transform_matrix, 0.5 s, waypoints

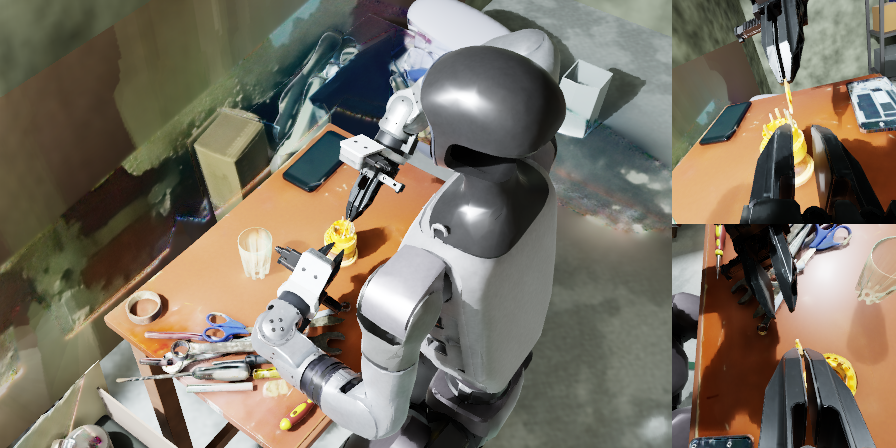R 215 -60 124, 4 73 -68, 99 -12 -8, 3. L 204 -4 98, 12 -99 -2, -95 -11 -29, 12. Camera -278 606 1049, 41 -52 -75, -79 -61 -1
right matrix: 0.137 0.990 0.036 0.215 0.672 -0.120 0.731 -0.060 0.728 -0.076 -0.682 0.124; gripper: 0.003
left matrix: -0.288 -0.950 0.120 0.204 -0.056 -0.108 -0.993 -0.004 0.956 -0.293 -0.022 0.098; gripper: 0.012

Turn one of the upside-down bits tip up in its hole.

right matrix: 0.067 0.997 0.038 0.211 0.371 -0.060 0.927 -0.057 0.926 -0.048 -0.374 0.128; gripper: 0.000
left matrix: -0.464 -0.885 0.030 0.201 0.041 -0.055 -0.998 0.008 0.885 -0.462 0.062 0.113
